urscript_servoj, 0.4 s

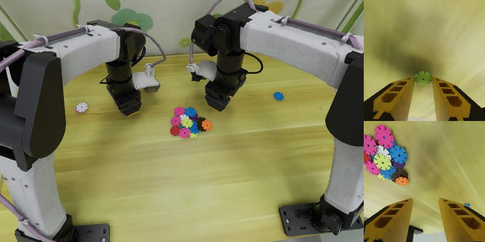R joints 34 121 101 -76 3 -15, 320 -102 77, -6 -10 -99, 76 -65 2, 45. L joints -23 120 88 -63 -1 40, 344 170 30, -7 5 -100, -88 -47 4, 31. Camera -5 69 621, 44 -8 -90, -9 -99 5
servoj([0.5932, 2.1156, 1.7696, -1.3352, 0.0493, -0.2586]) # right
rq_move(132) # right
servoj([-0.3967, 2.0933, 1.5417, -1.1070, -0.0158, 0.6908]) # left
rq_move(170) # left

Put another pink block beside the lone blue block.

servoj([0.8326, 2.4095, 2.2685, -1.5494, 0.0748, -0.4739]) # right
rq_move(130) # right
servoj([-0.1663, 2.0071, 1.4779, -1.0667, 0.0008, 0.6106]) # left
rq_move(185) # left
